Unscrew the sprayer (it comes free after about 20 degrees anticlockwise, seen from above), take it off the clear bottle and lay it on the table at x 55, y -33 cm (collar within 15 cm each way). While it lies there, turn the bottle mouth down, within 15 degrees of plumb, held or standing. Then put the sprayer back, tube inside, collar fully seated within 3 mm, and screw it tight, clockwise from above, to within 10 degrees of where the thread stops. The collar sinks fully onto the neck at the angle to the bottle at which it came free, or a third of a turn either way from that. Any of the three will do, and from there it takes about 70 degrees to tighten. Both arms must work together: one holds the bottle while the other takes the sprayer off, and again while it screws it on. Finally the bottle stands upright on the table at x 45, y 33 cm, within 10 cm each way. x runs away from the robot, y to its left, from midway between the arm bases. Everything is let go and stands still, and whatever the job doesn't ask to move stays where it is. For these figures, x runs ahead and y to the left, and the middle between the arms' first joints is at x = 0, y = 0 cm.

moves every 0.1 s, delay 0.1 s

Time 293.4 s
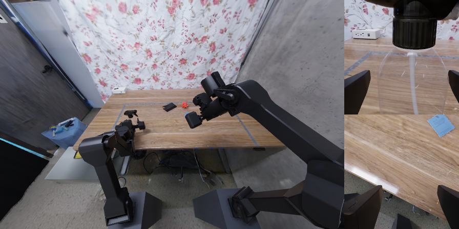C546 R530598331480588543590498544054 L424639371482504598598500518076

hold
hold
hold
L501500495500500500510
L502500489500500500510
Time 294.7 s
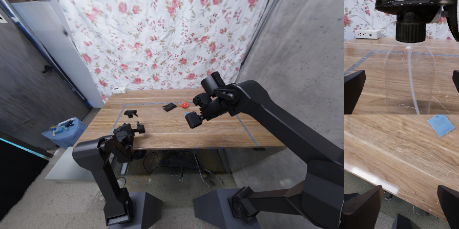C546 R530598331480588543590498544054 L425637361482504598598500518087

L505480477
L503487485
L501496495
hold
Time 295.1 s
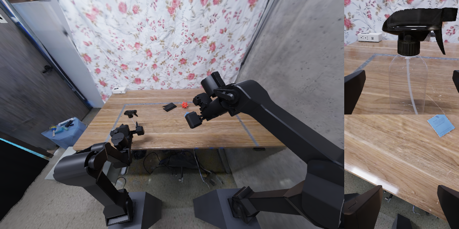C546 R530598331480588543590498544054 L426631354482504598598500518087

hold
hold
hold
hold
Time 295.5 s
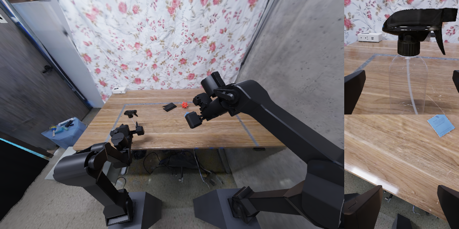C546 R530598331480588543590498544054 L426631354482504598598500518087

hold
hold
hold
hold
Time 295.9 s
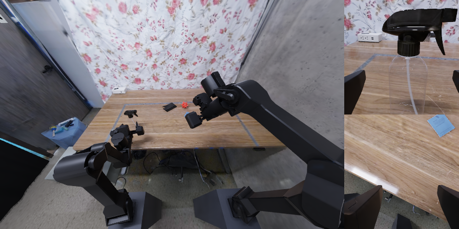C546 R530598331480588543590498544054 L427631354482504598598500518087

hold
hold
hold
hold
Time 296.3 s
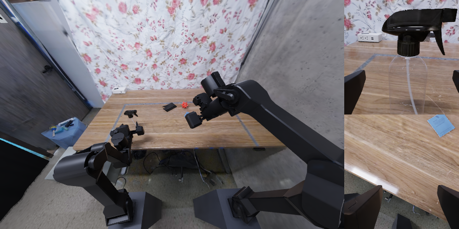C546 R530598331480588543590498544054 L427631354482504598598500518087

done
